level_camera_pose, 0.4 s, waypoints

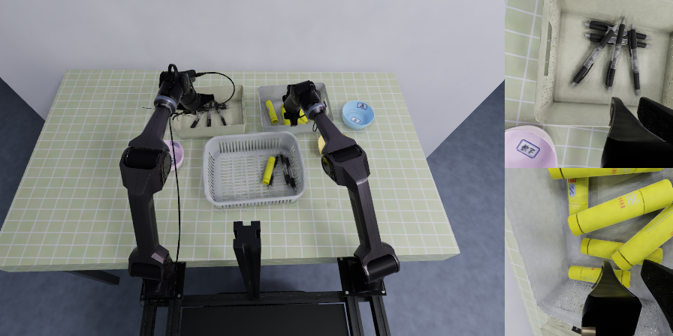R 116 833 699, -13 92 37, 7 38 -92, 35. L -199 765 654, 7 94 34, 98 -12 15, 21. Camera 894, -2 87 48, 100 2 0
R529708425487592537507538408035 L450691413507594534598488515021

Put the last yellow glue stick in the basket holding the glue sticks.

R527697417495593537531537413036 L450691413507594534598487515022
